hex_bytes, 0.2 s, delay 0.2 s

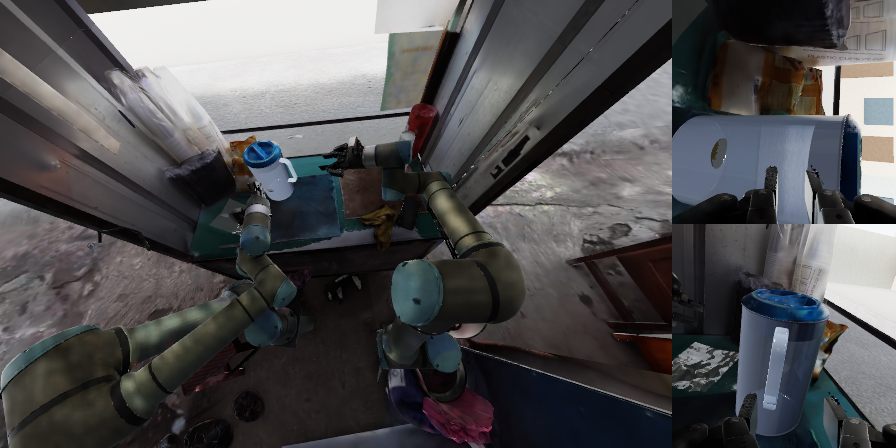R -76 560 555, -92 32 24, 20 -14 97, 50. L -328 579 452, -28 36 89, -9 -93 35, 22. Camera 1654, -5 89 44, 100 5 0

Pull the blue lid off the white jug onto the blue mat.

84A7B6A347F48638626D476788383A70B8277DFBEA
